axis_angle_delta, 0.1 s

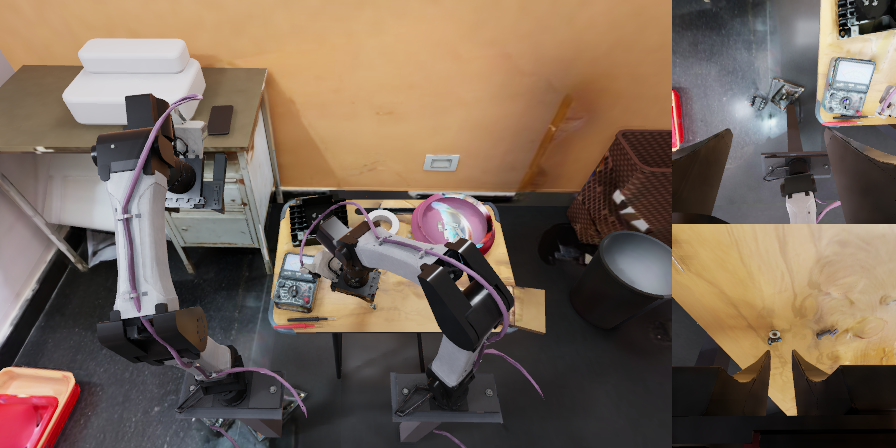R 208 -69 41, 5 2 -100, 96 -29 4, 20. L 273 269 312, 48 -1 -88, -3 -100 -1, 87. Camera -178 -24 905, 57 4 -82, 2 -100 -3

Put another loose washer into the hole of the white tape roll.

right position: -0.3 0.0 -0.5; rotation: 0.00 1.00 -0.03 1.4; gripper: 1.9
left position: 0.0 0.0 0.0; rotation: 0.03 -0.90 -0.43 0.1
